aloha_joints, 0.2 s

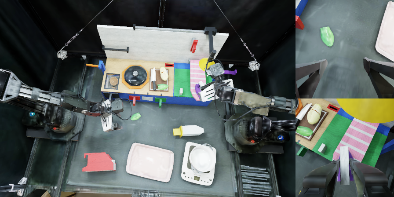R joints -13 -31 41 -34 56 64, 156 -212 223, 56 30 -77, 46 -89 -1, 14. L joints 3 -19 62 -13 11 -2, 7 171 81, -2 -58 -81, -95 -23 19, 61. Camera -230 26 990, 38 1 -93, 6 -100 1
[0.055, -0.333, 1.086, -0.230, 0.197, -0.038, 1.00, -0.220, -0.543, 0.715, -0.597, 0.982, 1.122, 0.24]

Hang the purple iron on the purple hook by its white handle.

[0.055, -0.333, 1.086, -0.230, 0.197, -0.038, 1.00, -0.205, -0.686, 0.702, -0.603, 1.157, 1.150, 0.00]
